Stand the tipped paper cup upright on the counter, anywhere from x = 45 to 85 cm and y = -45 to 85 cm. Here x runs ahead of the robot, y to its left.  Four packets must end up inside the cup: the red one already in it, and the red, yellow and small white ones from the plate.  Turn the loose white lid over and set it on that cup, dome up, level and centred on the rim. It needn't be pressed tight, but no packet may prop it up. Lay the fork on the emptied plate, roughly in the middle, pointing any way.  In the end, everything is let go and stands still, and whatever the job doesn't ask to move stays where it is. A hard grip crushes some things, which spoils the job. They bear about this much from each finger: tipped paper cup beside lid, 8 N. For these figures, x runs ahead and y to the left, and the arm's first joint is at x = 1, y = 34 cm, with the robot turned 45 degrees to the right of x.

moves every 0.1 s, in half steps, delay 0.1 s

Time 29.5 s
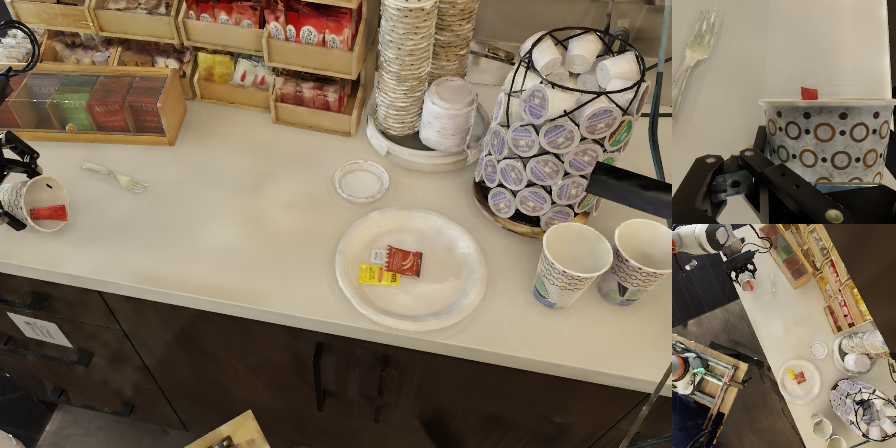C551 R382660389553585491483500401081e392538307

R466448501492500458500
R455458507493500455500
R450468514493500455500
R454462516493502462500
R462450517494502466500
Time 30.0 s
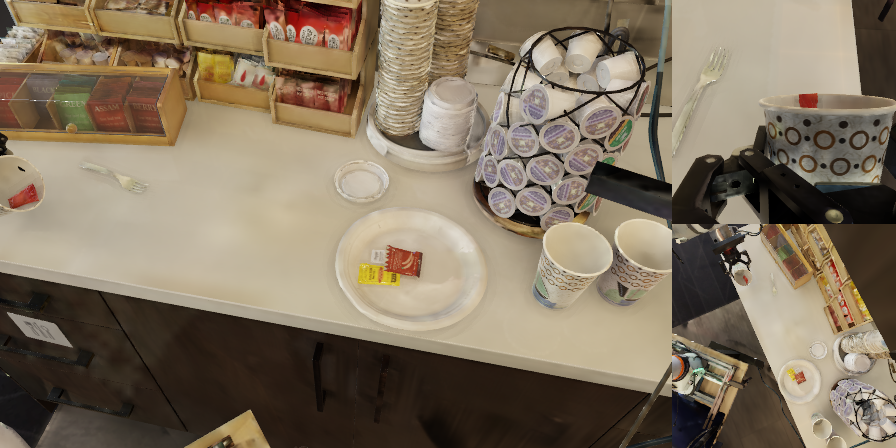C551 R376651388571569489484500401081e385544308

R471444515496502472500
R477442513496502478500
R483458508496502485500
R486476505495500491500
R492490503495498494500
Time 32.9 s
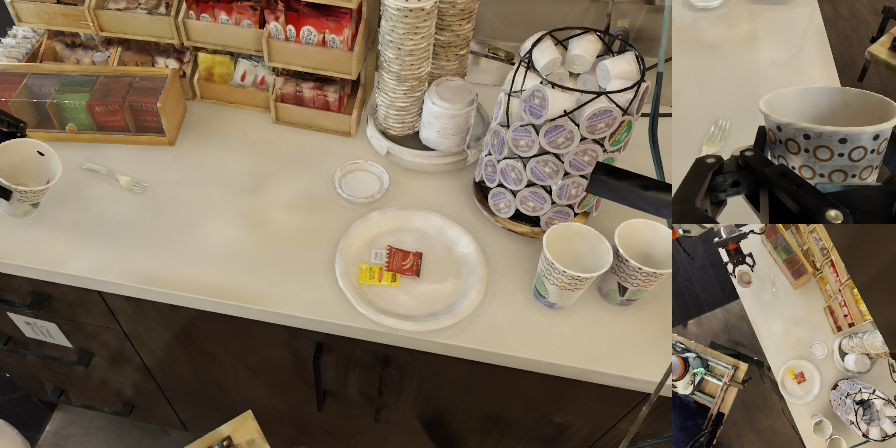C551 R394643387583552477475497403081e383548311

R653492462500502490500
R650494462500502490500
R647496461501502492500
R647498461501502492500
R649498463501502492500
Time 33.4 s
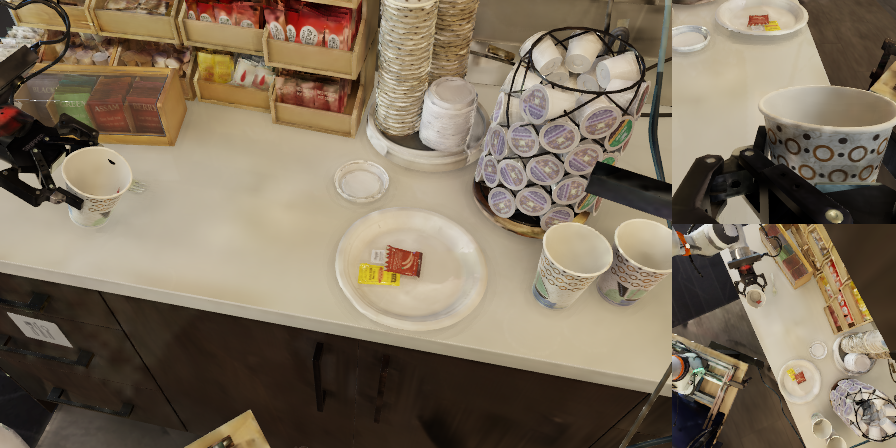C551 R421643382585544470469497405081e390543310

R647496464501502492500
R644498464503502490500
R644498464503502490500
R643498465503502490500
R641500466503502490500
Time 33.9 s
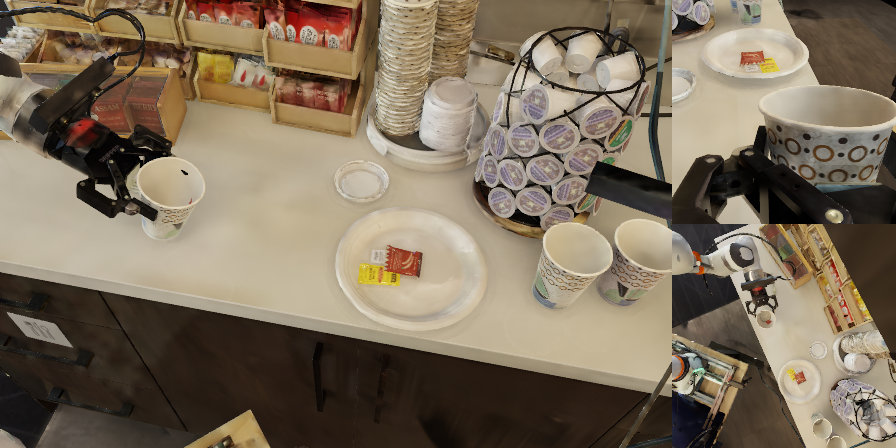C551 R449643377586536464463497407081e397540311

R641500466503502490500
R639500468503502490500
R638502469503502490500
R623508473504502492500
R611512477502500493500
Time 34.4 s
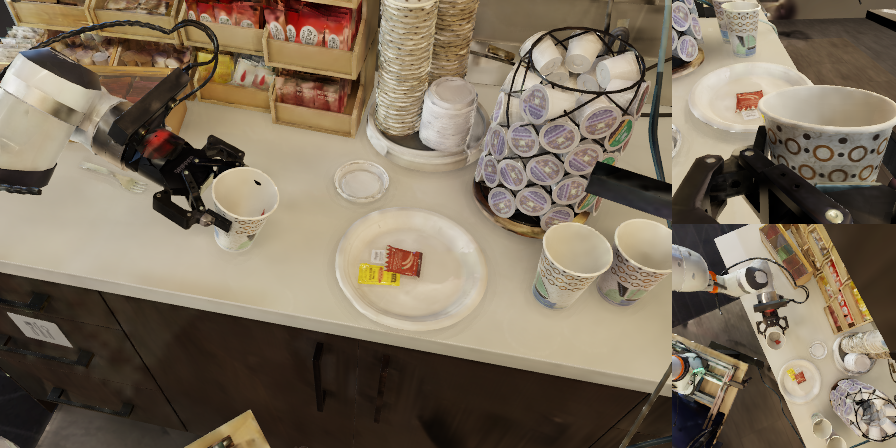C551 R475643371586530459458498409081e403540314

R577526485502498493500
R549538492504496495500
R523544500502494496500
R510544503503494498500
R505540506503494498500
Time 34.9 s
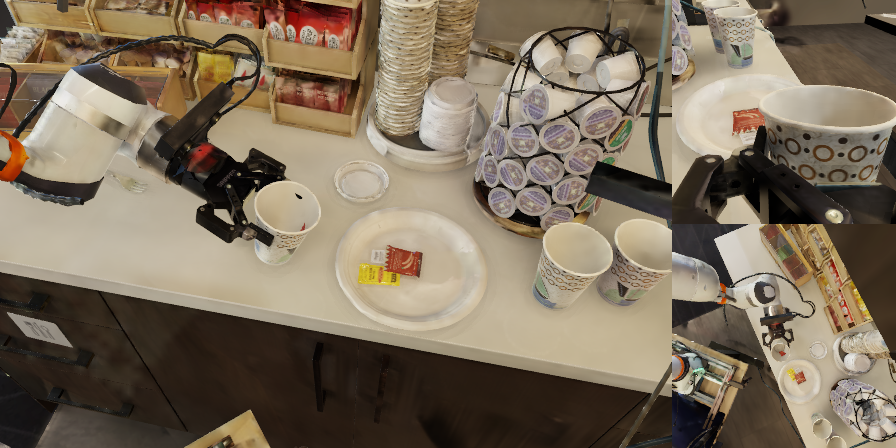C551 R485647369586528457456498410081e406542316

R502536509504494499500
R494530512504494499500
R489524516504496499500
R484522518504496499500
R482520519504496499500
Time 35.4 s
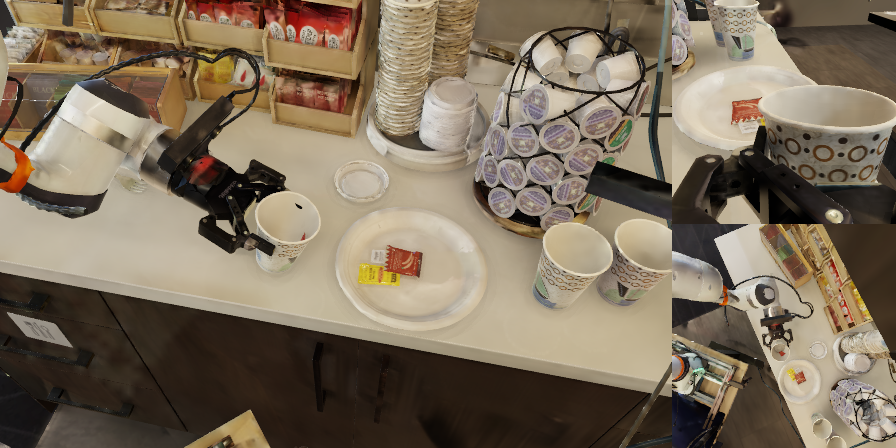C551 R484651369587527458457498410081e405545319

R481520518
R480520513
R485516509
R489514506
R492510503
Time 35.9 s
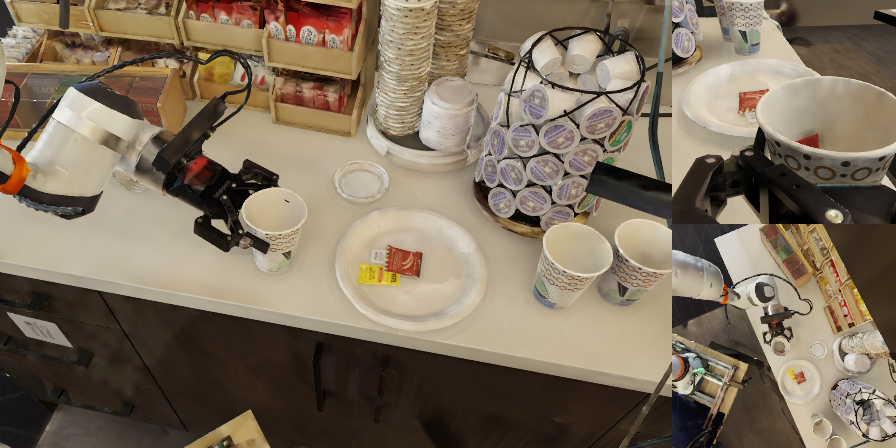C551 R482653371588527460459498409081e404546319

R493510501
R493508501
R493508501
R494508502
R496506501
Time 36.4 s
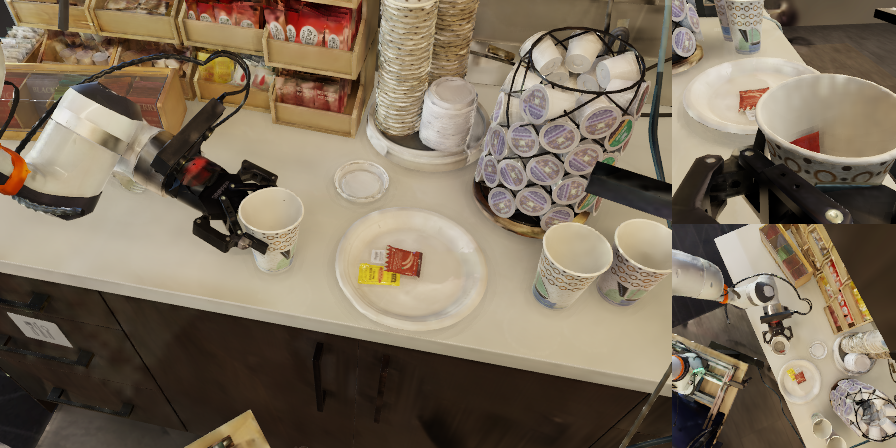C551 R481653371588527460459499409081e404546320

R498504501
hold
hold
hold
R502500499500502500507
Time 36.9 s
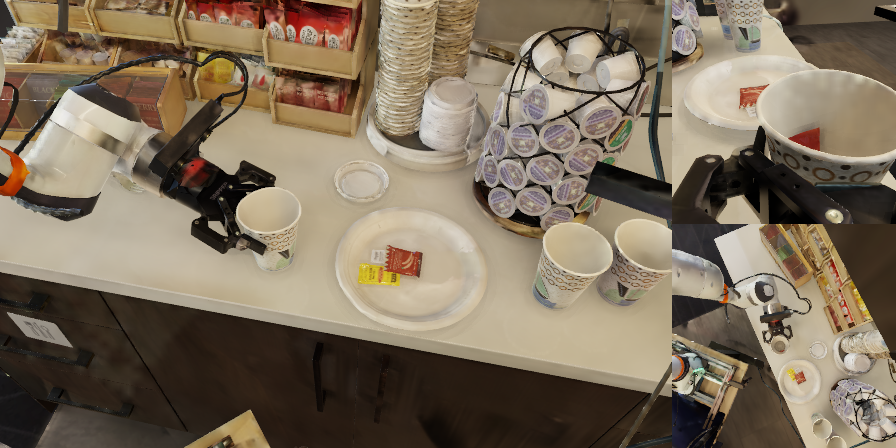C551 R481654372587528460459500409081e404547320

R502500499500500500507
R502498499500500500506
R499498498
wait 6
R486496505
R474492512
R456486522
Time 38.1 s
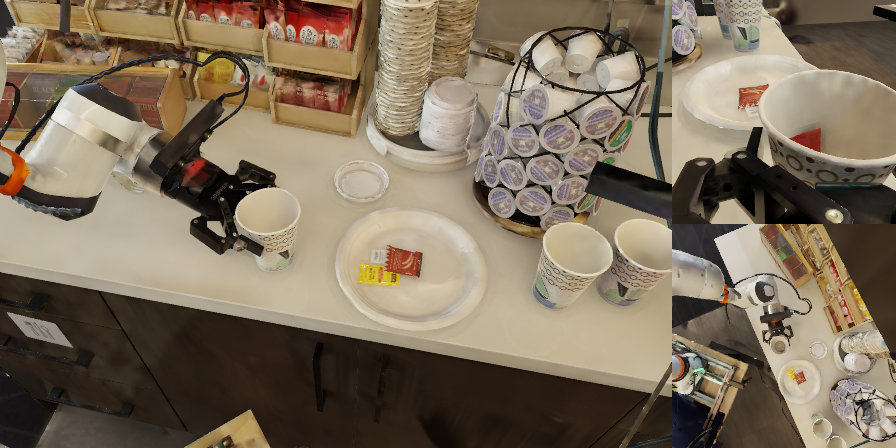C551 R480654372587528460458500409088e404547320

R444480526
R429458532
R421440536
R429438532
R441442528
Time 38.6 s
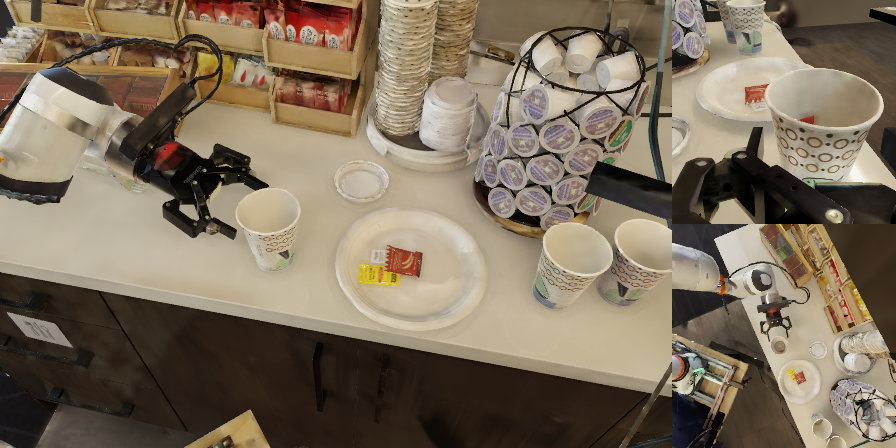C551 R468648378588527460458502409088e401547319

R464462515
R484478505496500505500
R494490499496500505500
R498494497
R499494498
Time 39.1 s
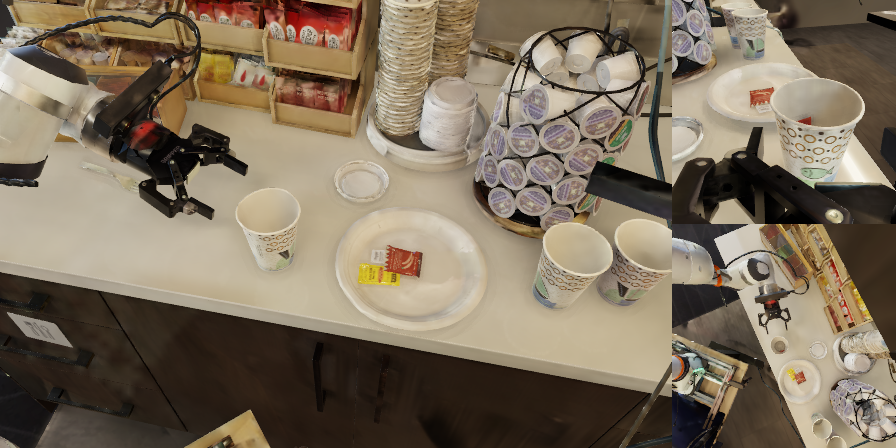C551 R464643380588527460458502409088e400546318

R499494498
R499494498
R499494498
R502496499
hold
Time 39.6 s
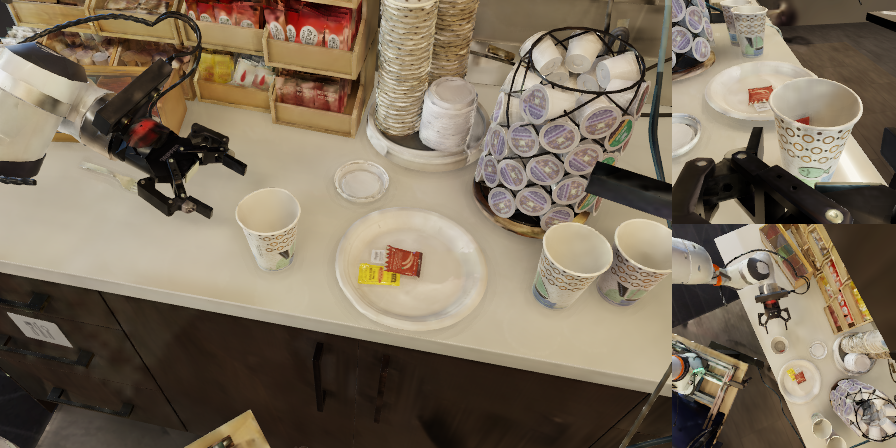C551 R464643380587528460458500409088e400545317

hold
hold
hold
hold
hold
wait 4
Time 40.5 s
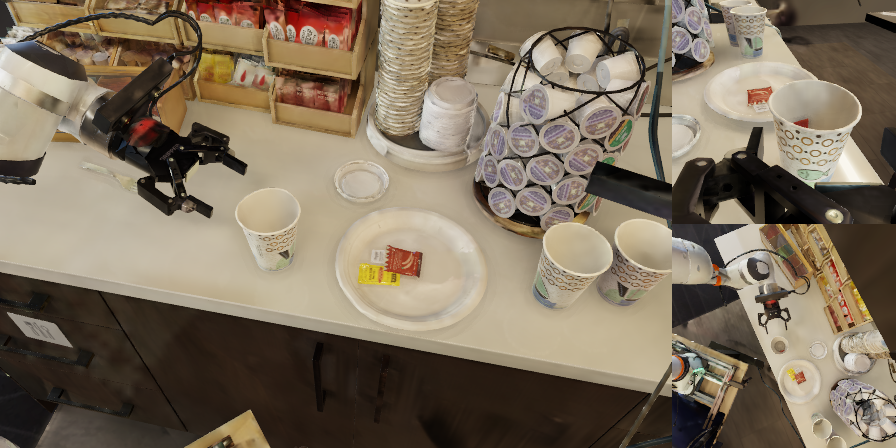C551 R464642379587528460458499409088e401544316

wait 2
R501486502
R504470502
R526458498505498514474
R547450492508498527474
R577456485512496544476
R601464477516496556486
R614476470519494564500
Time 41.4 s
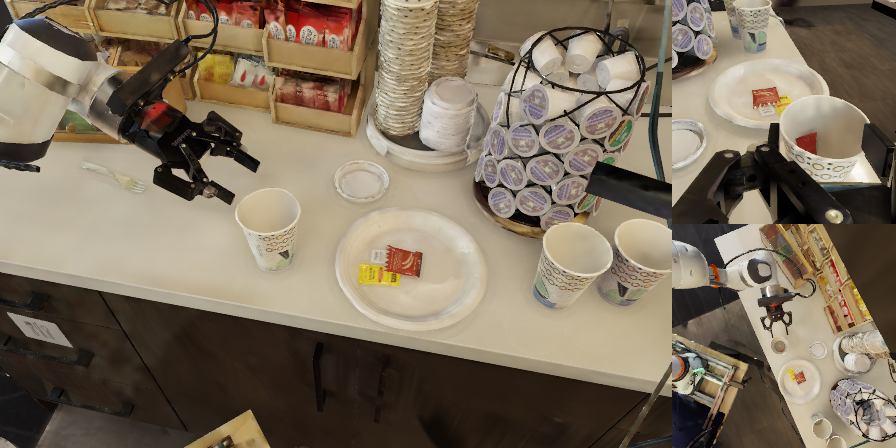C551 R473637380582542462459498409061e407537310

R613486466522494567500
R604494465522492567500
R595496466522492564500
R592498472521490562500
R590498476522490561500
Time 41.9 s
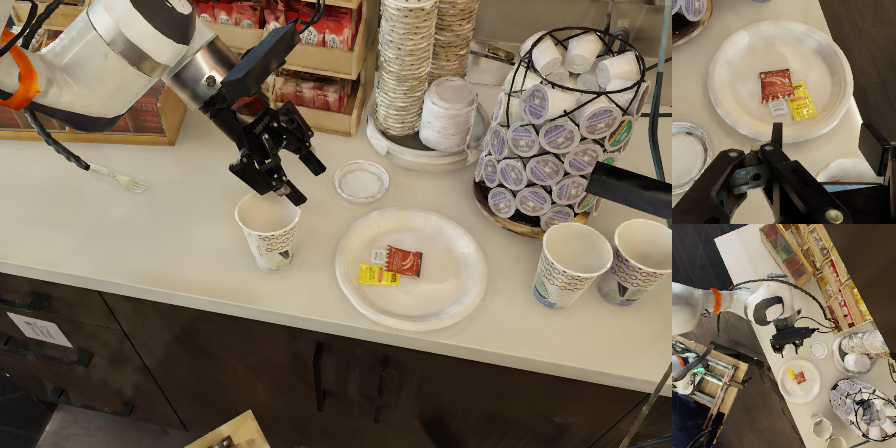C551 R495636375559576472463494407061e423525297

R591498480523488558500
R593496483521488557500
R595500485522486554500
R597502488523486553500
R599514494522486548500
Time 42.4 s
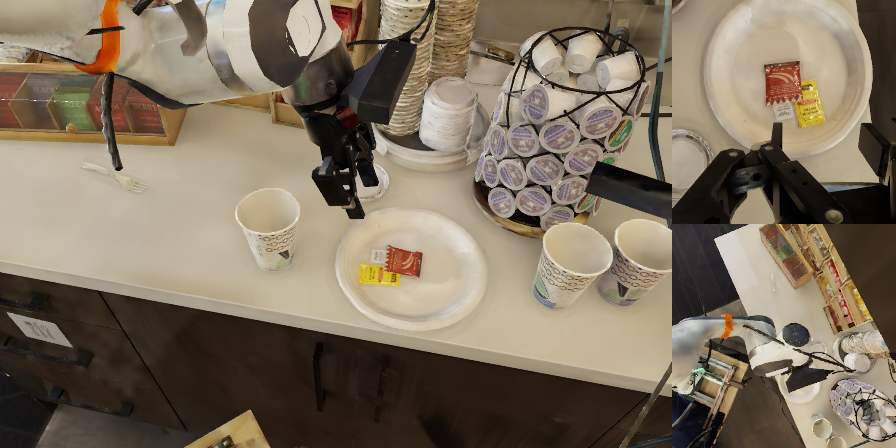C551 R512637369525596487469496405061e433523291

R603528499521486547500
R589568510517486538500
R572604515511488530500
R546638520502490519500
R527656525497492510500
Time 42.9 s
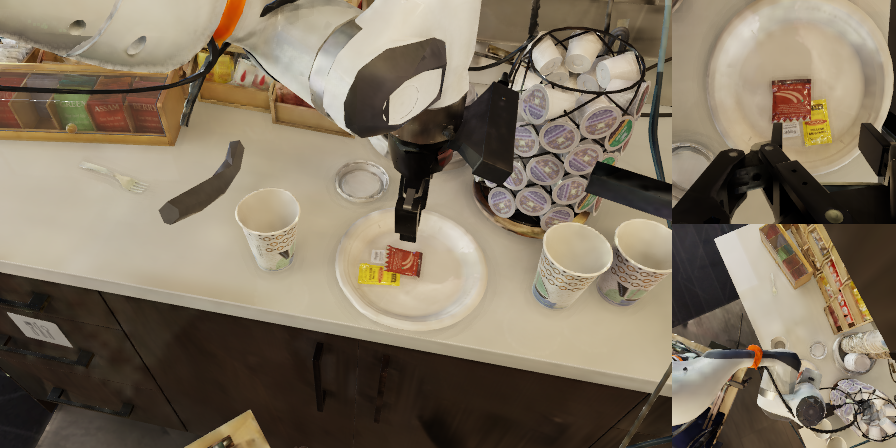C551 R526646365502600501474501404061e442528295

R516636528498494504500
R511610527497494502500
R513566523
R513532520
R515512519
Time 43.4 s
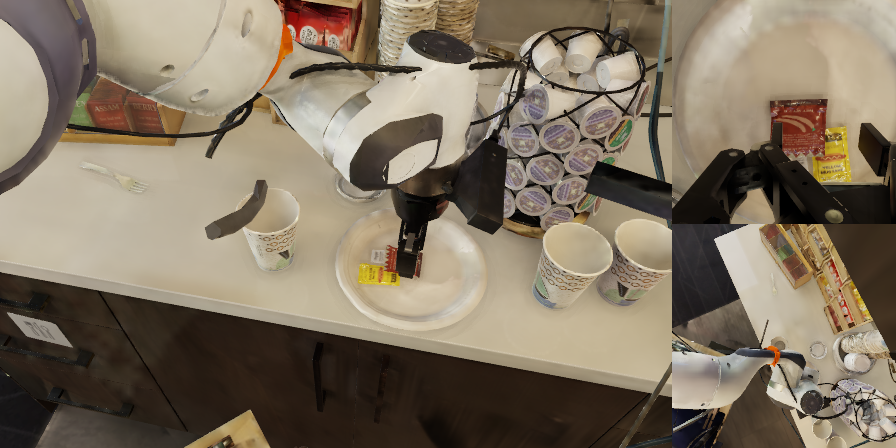C551 R527664367501600498475499403061e447535305

R513504517
R509506515
R508508514
R506510511
R505510506
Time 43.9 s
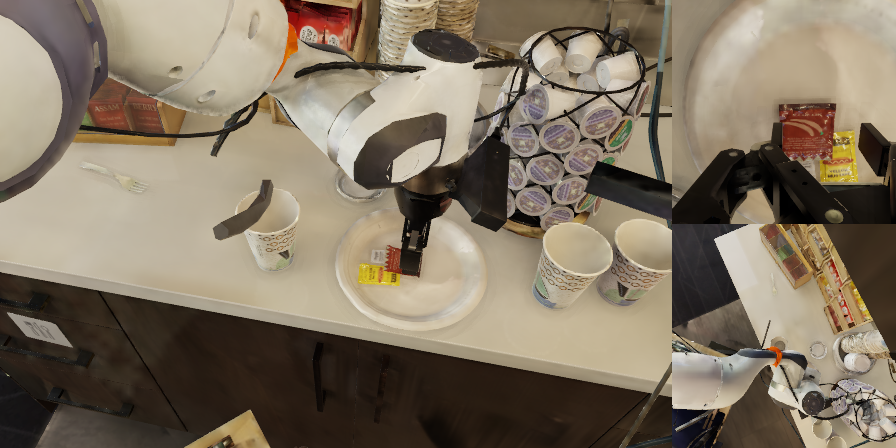C551 R528664368501600500476500403061e448536306

R502508503
R498504501
hold
R496496498
R498496497
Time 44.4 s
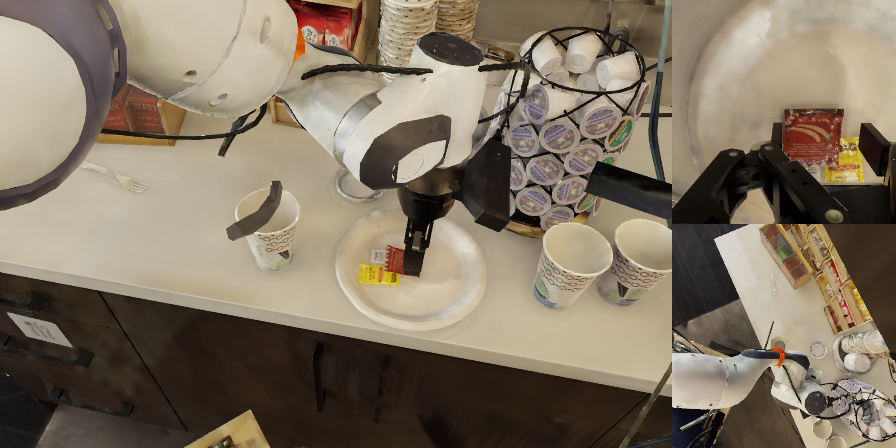C551 R529666369500600499477499403061e449538307

R498496497
R498496497
R498496497
R498496497
R498496497
R498496497
R499508498502498499500
R498520501
R500528503
R500538503502496499500
R502542503
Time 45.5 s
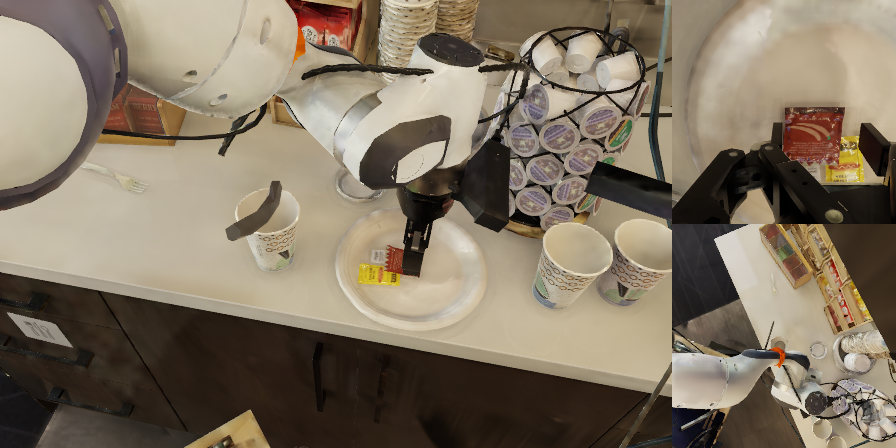C551 R528667369499600499477499403061e449538307

R505542504
R508536504
R508530504
R508524504
R508522507
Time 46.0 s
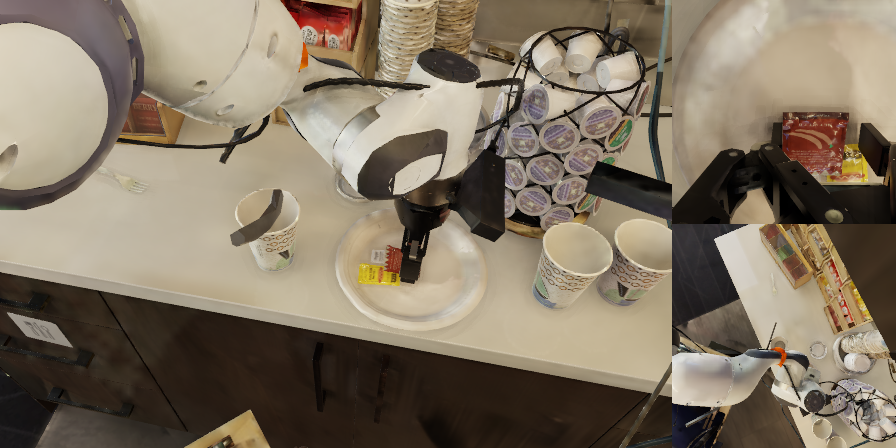C551 R528671369499600499478499402061e450540309

R508520507
R508518507
R508516507
R508514507
R505514504
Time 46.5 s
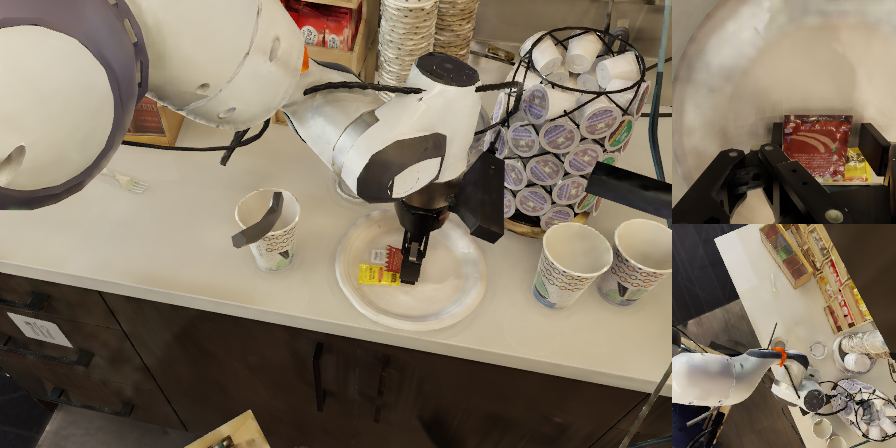C551 R528672369499600500478500402061e451540309

R504510502
R503506500
R502506499
R502506499
R502506499
R500506500
R499506498
R499506498
R500506497
R500506497
R500506497
R500500497
R500494497
R500494497498500501471
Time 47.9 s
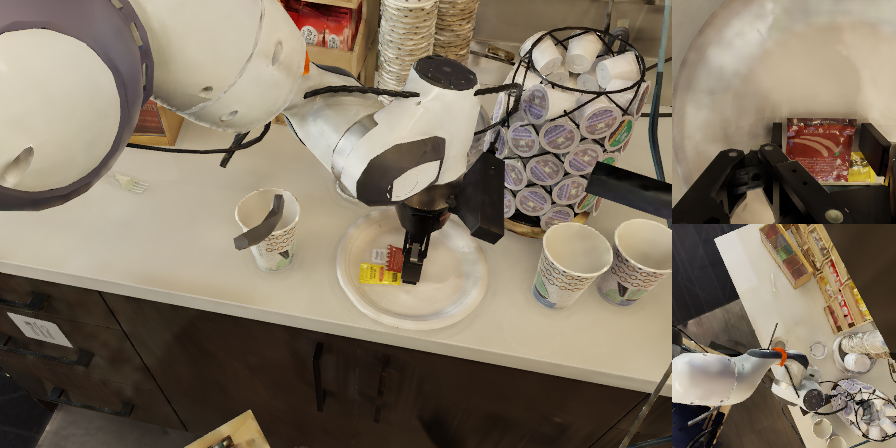C551 R529672370500600500479500402061e451541309

R500494497498500501471
R499496498498500501473
R496500498498500501484
R494500499498500501487
R494500499498500501487
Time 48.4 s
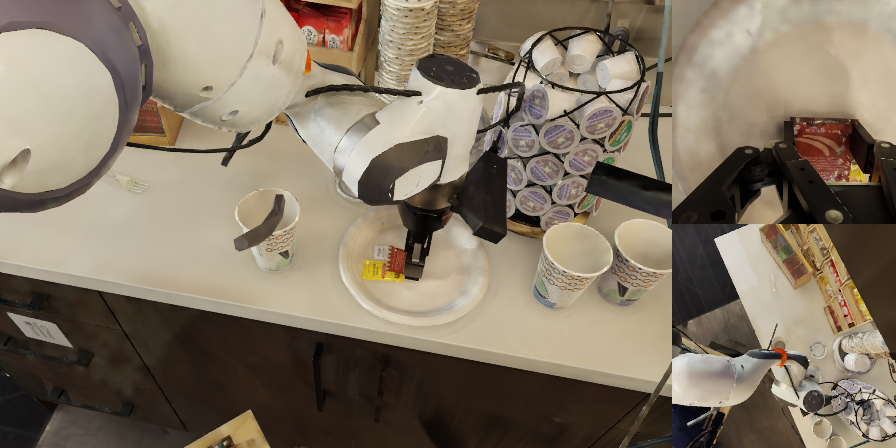C551 R529672370500600501478501402045e451540309

R494500499498500501487
R494500499
R494500499
R494500499
R494500499
R494500499
R494500499
R494500499
R494500499
R496500498
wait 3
R497484500
R499468498
R499426498
R503384498
R503332498499502493490
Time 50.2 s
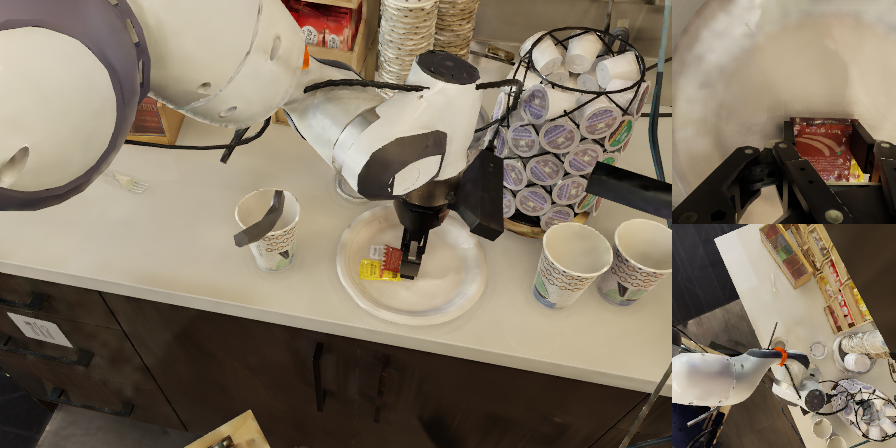C551 R527669370498600499480498402045e449538307

R498296497501502489490
R471302495500502477490
R445326495498504468490
R414374491497504457490
R395414488496504452490
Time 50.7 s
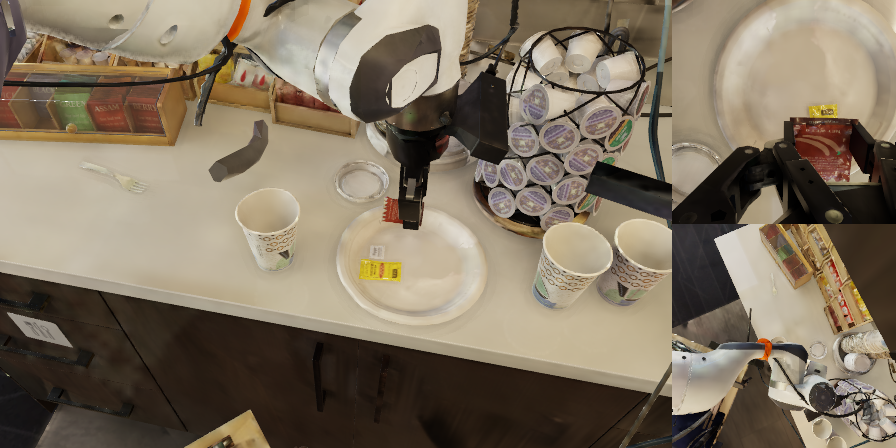C551 R523640372512599494480496402045e440528297

R385444488498502448490
R386460490500500447490
R387466492502500448490
R389466495504500446490
R388464493502500448490
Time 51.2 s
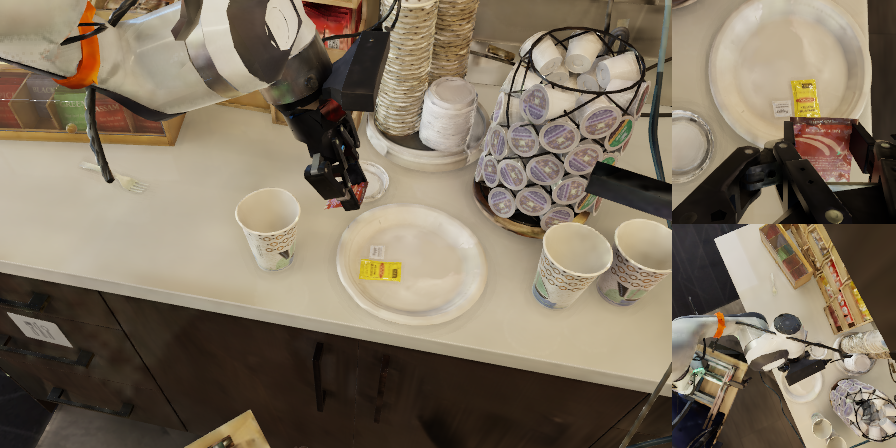C551 R502635373545588485479495402045e429521287

R387462494501500446490
R396460497500500452490
R408462498502498453490
R435466498503498465490
R456472499505500474490
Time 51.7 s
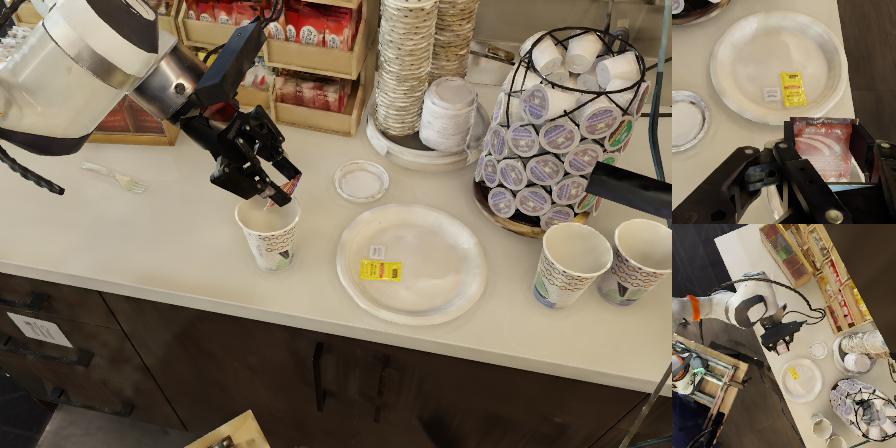C551 R481632373570569482479496402045e423520286

R483478498506500485490
R500482500505500491490
R508486501506500495490
R508486501508500497490
R508486504508500497490
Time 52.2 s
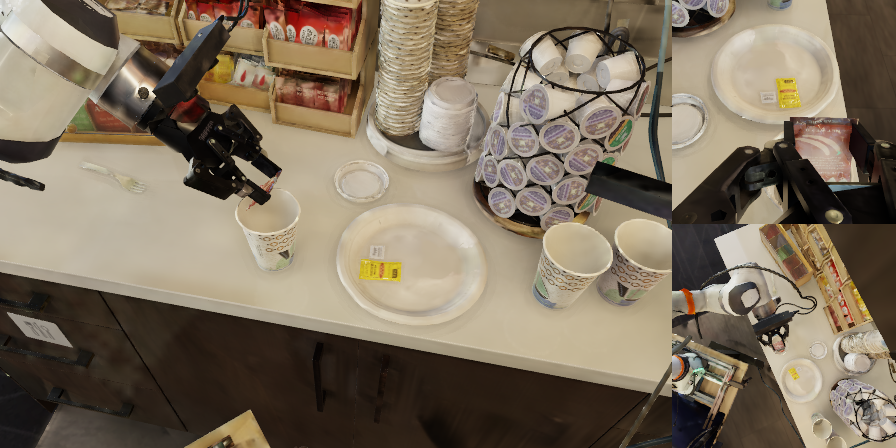C551 R478631372574564481478496403045e421520286

R506486505508498497490
R505488504506498498490
R503490500
R500492497
R499494498
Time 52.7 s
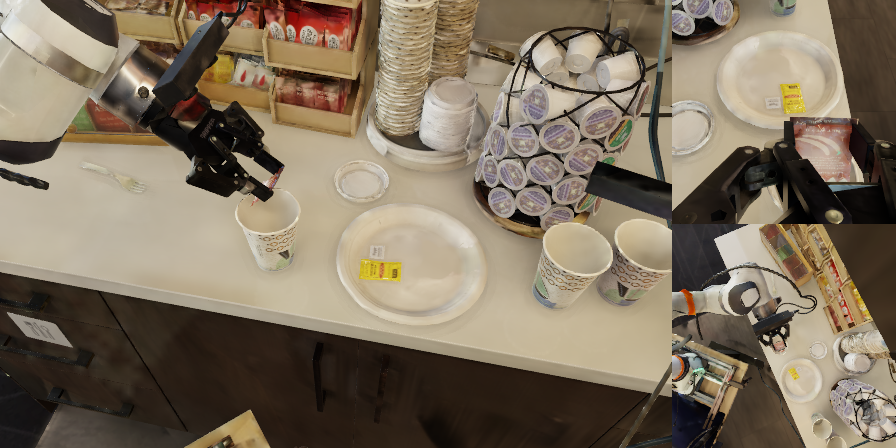C551 R479629373576563483478499402045e421520285

R499498496
hold
R500504497
R500504500
R500504503
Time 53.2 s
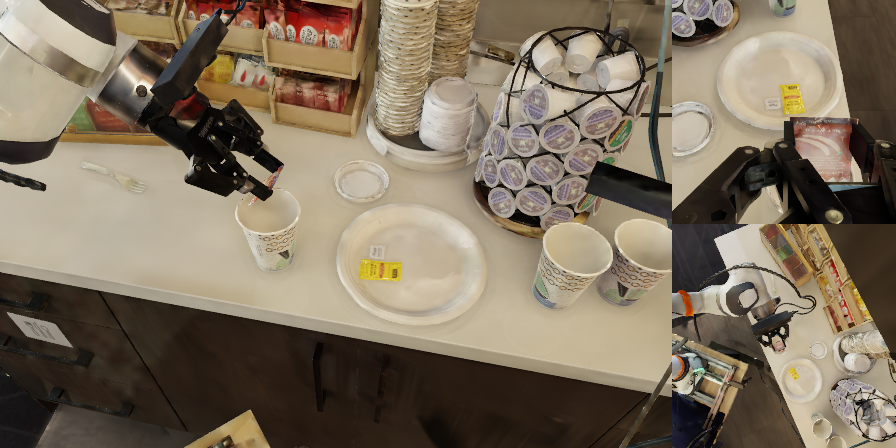C551 R479629372575564483478500402045e422520284

R500502503
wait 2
R501514502
R501528502
R501544502
R502556503
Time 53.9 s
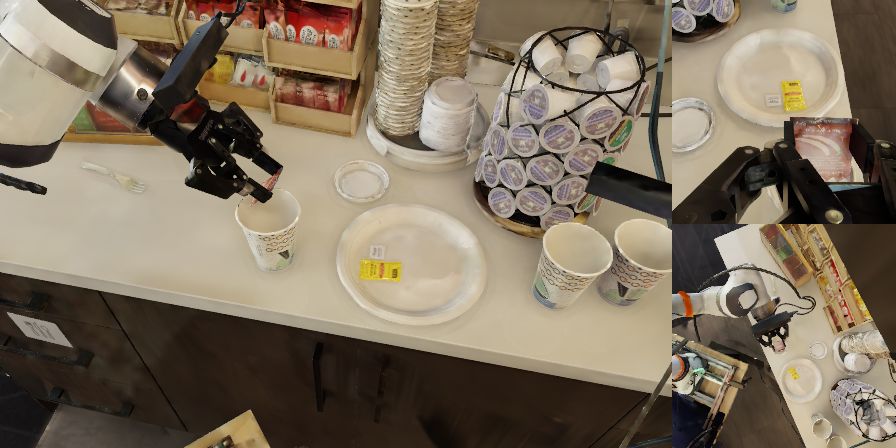C551 R479631372575565484479500402045e422520285

R504564505
R505566506
R505564506
R506558508
R506542508
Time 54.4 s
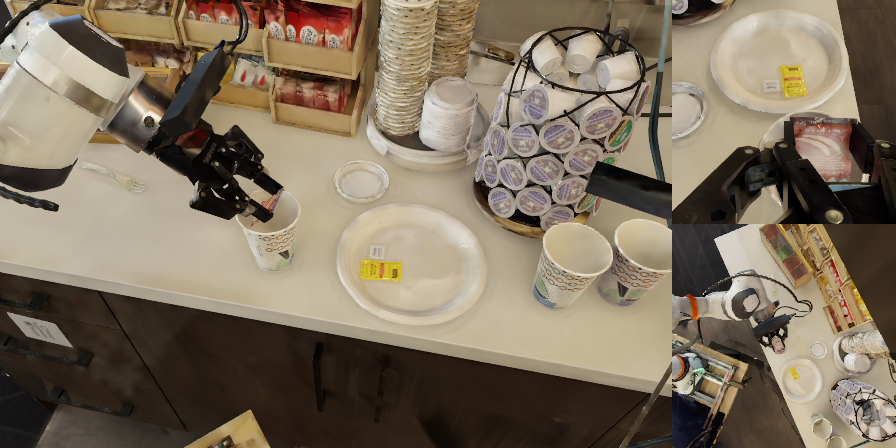C551 R478641371575565484480500402045e421522289

R506526508
R506514508499502498514
R507508509500502497506
R507504509502502499506
R506504511
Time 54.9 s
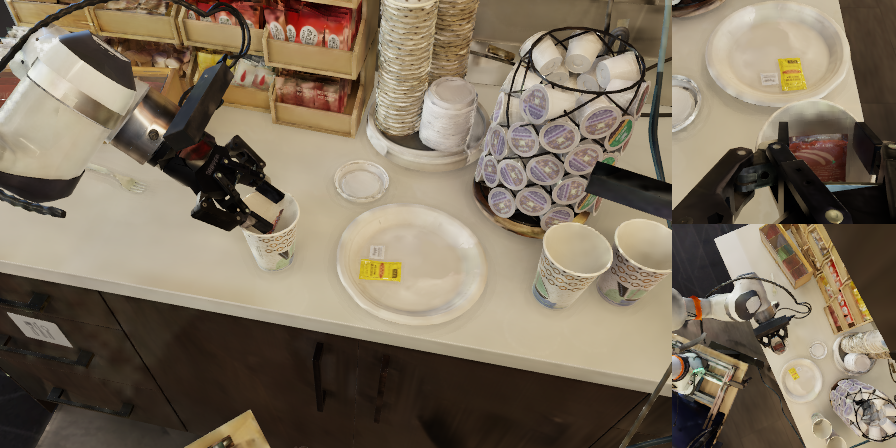C551 R479644371575564484479500402050e420523292

R503502508
R502502506
hold
hold
hold
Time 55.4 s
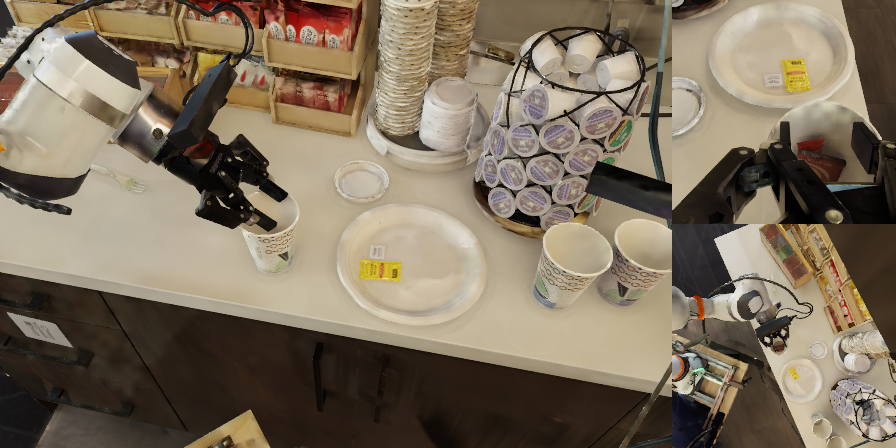C551 R480644373575564484479500402051e420523293

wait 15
R496484498
R493468498
R492446499
R489426496
R499426493496500505492
R507436489495500514492
